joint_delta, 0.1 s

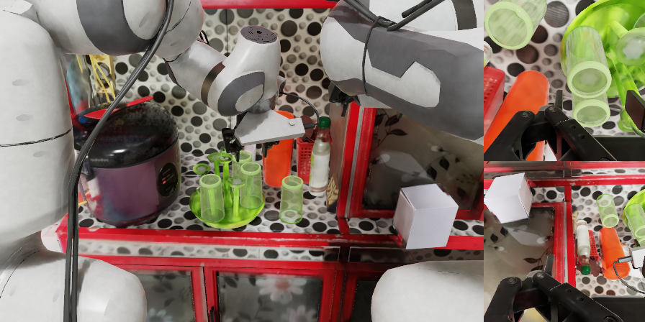R joints 3 -62 10 -160 5 127 8, 354 -177 407, 49 0 -87, 2 100 2, 87. L joints -11 14 -11 -123 24 150 -59, 588 32 174, 29 7 -95, -29 96 -2, 64. Camera -308 -6 738, 84 6 -54, 5 -100 -2

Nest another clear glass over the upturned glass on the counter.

L481543518526526497459501
